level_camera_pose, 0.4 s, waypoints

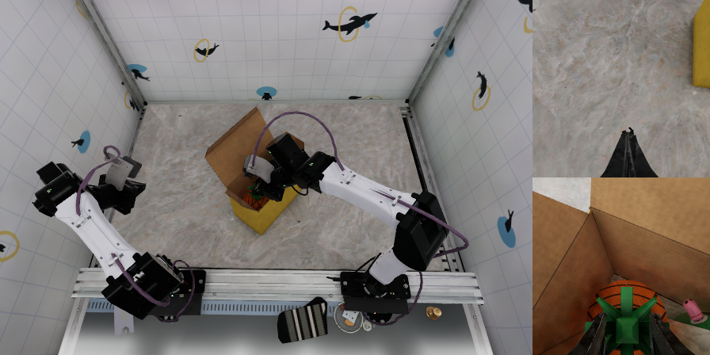R -49 752 402, -64 75 16, 25 2 97, 29. L -358 684 371, 36 71 60, 86 -1 -51, 0. Camera 946, -3 87 50, 100 3 0
R488688351436575516525502597029 L410671343536571560586499449000

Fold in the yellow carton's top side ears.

R491679349436575516526501597030 L411671343537571560586499449000
